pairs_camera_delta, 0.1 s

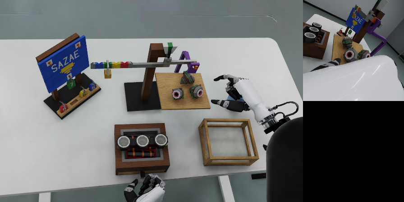R 194 -30 883, -99 -12 12, 13 -99 5, 56, tips -45 112 187, -44 185 202, -49 123 148, -68 130 137, -88 137 128. L -23 238 859, -16 -31 94, 99 -2 16, 39, tips 36 108 189, 38 182 200, 43 125 148, 65 130 140, 85 134 133. Camera 850, 13 -50 -86

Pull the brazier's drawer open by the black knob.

R: position x=+0 y=+0 z=+0 rotation rx=-0.1 ry=+0.0 rz=+0.0 grip=+3 thumb thumb_x=+0 thumb_y=+1 thumb_z=+0 index index_x=+0 index_y=-1 index_z=+0 | L: position x=-1 y=-1 z=+2 rotation rx=+0.1 ry=+0.0 rz=+0.0 grip=-1 thumb thumb_x=+0 thumb_y=+0 thumb_z=+0 index index_x=+0 index_y=+0 index_z=+0 middle middle_x=+0 middle_y=+0 middle_z=+0
